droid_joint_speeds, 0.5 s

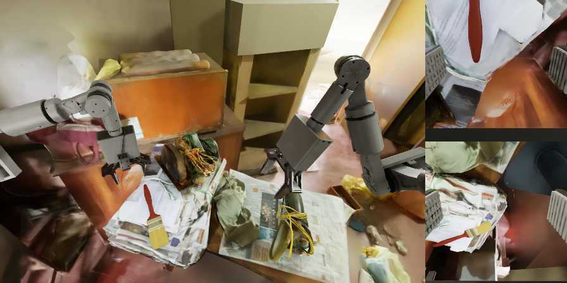R joints -45 79 91 -114 71 133 144, 405 -181 341, -6 30 -95, -98 -21 0, 79. L joints 20 70 -38 -89 -73 101 83, 510 250 237, 2 1 -100, -39 92 0, 78. Torso joints 173. Base. Camera 57 -2 783, 77 -3 -64, -2 -100 3

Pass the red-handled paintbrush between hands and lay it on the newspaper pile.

[0.00, 0.00, 0.00, 0.00, 0.00, 0.00, 0.00, 0.00, 0.02, 0.02, -0.03, 0.00, 0.02, 0.02, 0.00, 0.00, 0.000, 0.000, 0.000, 0.000]
